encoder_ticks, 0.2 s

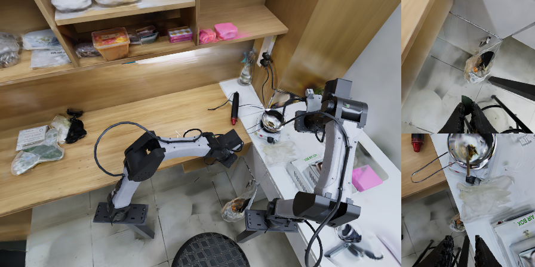R joints -14 77 99 -85 -7 -11, 271 -355 322, 46 1 -89, -2 -100 -3, 20. L joints -61 121 91 -33 0 -19, 244 -136 72, 22 -40 -89, -69 -71 14, 8. Camera -176 -2 917, 55 0 -84, 4 -100 3
1885,2921,3174,1078,1969,1919,20,1350,3420,3078,1677,2043,1830,8

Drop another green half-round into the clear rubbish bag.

1885,2921,3174,1078,1969,1919,20,1248,3511,3183,1781,2038,2001,0
